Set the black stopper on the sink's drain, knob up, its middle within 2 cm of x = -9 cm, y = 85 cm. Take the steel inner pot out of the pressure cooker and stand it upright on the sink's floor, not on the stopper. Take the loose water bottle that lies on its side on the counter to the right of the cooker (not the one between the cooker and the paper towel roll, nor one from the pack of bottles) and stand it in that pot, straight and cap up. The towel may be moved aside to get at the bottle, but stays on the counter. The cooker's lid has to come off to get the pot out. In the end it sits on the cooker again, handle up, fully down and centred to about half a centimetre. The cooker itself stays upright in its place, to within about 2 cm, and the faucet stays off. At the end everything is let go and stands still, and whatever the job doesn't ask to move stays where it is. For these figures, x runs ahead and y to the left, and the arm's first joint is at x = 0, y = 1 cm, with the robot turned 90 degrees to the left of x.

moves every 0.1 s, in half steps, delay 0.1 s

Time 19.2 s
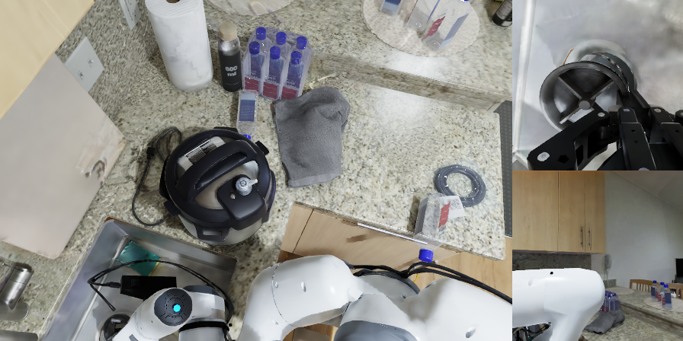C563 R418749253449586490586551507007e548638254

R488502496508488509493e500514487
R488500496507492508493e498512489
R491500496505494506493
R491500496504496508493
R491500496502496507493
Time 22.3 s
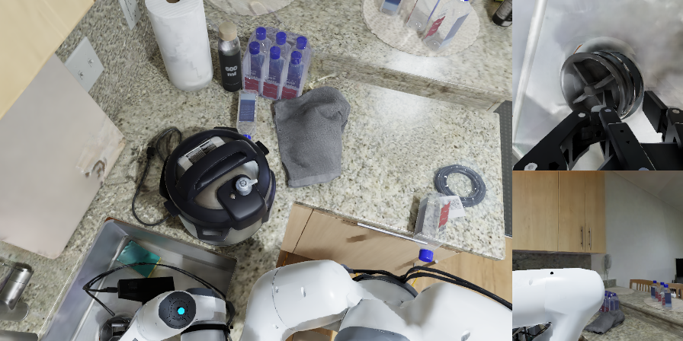C563 R417749252446584491583554513034e548640252

R503500500500502497500e499496502
R506496499493506492500e500490510
R512488497485514486500e503480522
R518472496474524481500e507466538
R526452495468532473500e511450556
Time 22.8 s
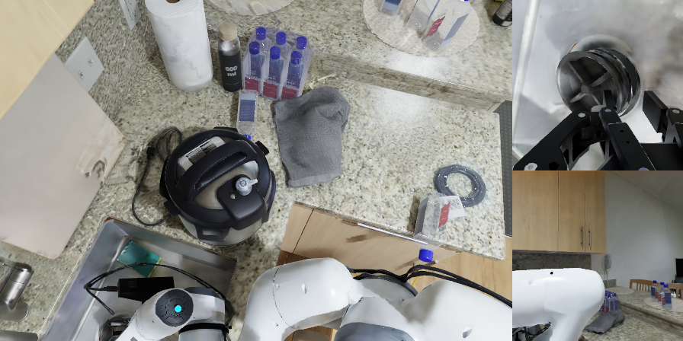C563 R418749252449586488585552509034e549639254

R534426491462536467500e519434572
R543396490460538460500e527418585
R551364488462540457500e537406595
R563334492466540455500e549396602
R577310500475538454500e561390603
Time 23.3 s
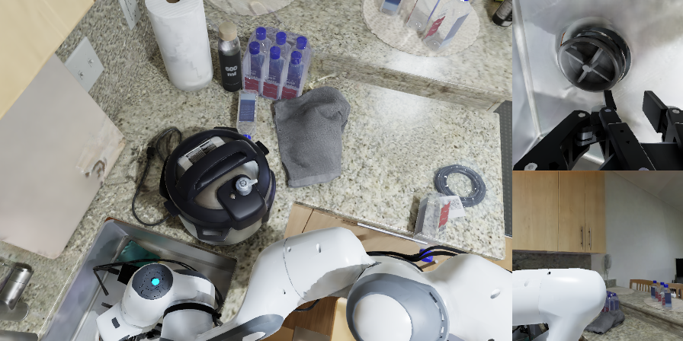C563 R422734249464590474593531479034e553630265

R594294511482538454500e573386602
R611286525494536455500e585384596
R626286539505536456500e594386588
R638296553518538459500e598388576
R645312563528538463500e601394565
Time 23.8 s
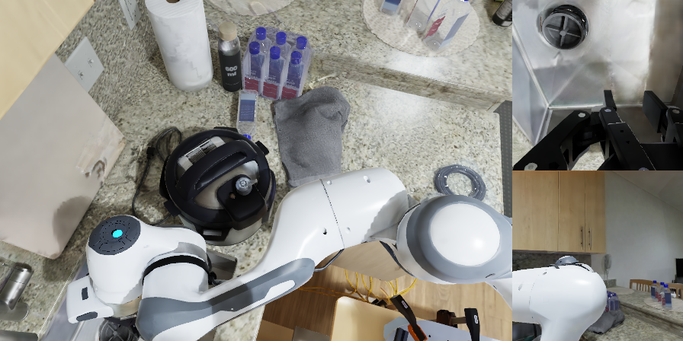C563 R437692252483593467591502459034e565611281

R646332572535540466500e599400551
R641354575540540473500e594408541
R629378574542538477500e584418528
R611404568540536483500e571430518
R588430556537532488500e554444511
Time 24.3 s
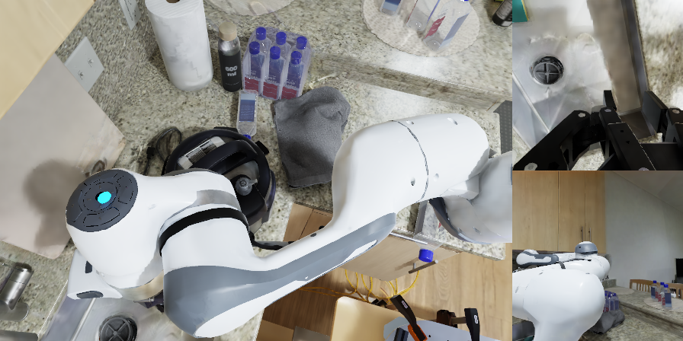C563 R464656264497599487581494441034e583596291

R558460543529526492500e536460505
R528486529521520496500e516474499
R507502520514516498500
R496508515511514498500
R494508515508512499500
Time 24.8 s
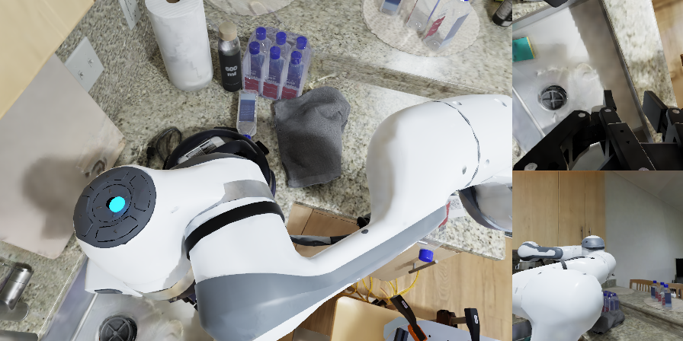C563 R472650268500600496577497436034e589591293

R491506516508512499500
R490506517507512500500
R491506516507510500500
R492506511506506499500
R492504507
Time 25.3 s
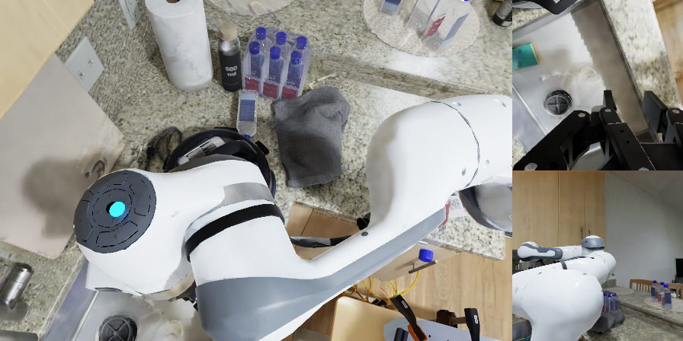C563 R472651269500600498574499433034e589590292

R490500503
R492498501
R493498500
R494500498
R496500499
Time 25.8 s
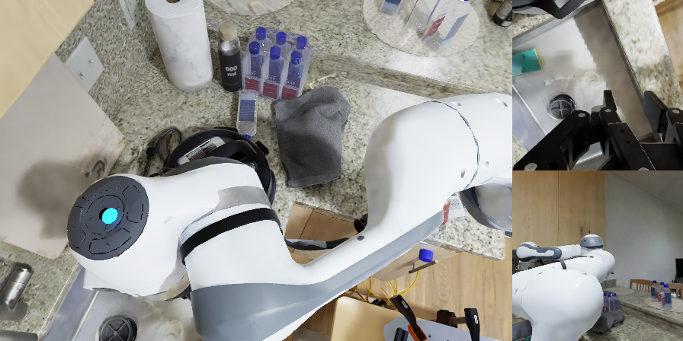C563 R472651270501600501573500432034e588589292

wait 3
R501502496
R502502497
R502502497
R502500497
R502500497
R505484514
R508468529497502500500
R515438564497504500510
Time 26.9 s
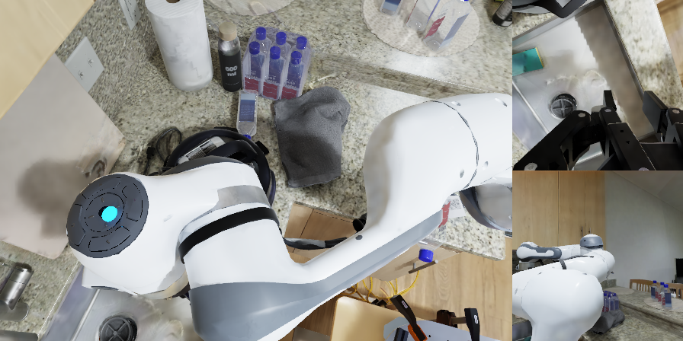C563 R471651271500600501573500432034e588589292

R525408591500506500510
R532392614501506498512
R538388623501506496505
R539408629501506496507
R537428630500506493500
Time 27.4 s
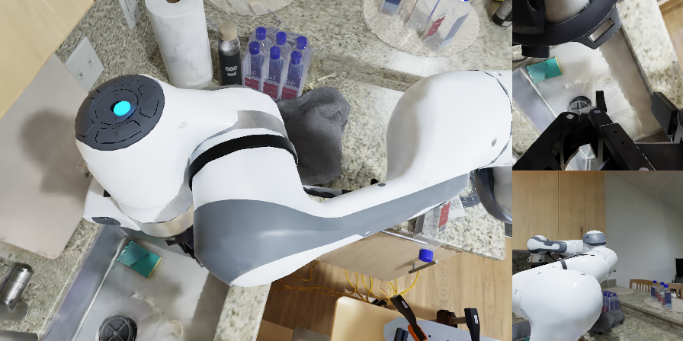C563 R473636288497600500569502428050e592585292

R536458629500506493500
R533480630498506493500
R531498628498506493500
R531510633499506492500
R529514622500504493500
